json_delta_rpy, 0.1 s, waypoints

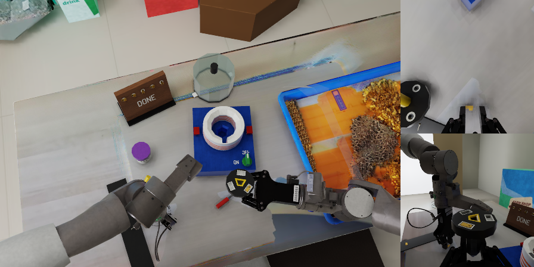R 313 -111 163, 44 90 1, 90 -44 0, 20. L 324 76 20, 0 -3 -100, -83 -56 1, 21. Camera 160 26 985, 34 -11 -93, -31 -95 0

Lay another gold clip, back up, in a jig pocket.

{"right": {"rotation": {"roll": 0.1, "pitch": 0.3, "yaw": 0.1}, "grip": 0.00}, "left": {"position": {"x": 6.3, "y": 0.0, "z": 2.0}, "rotation": {"roll": 1.2, "pitch": -0.1, "yaw": -0.2}}}
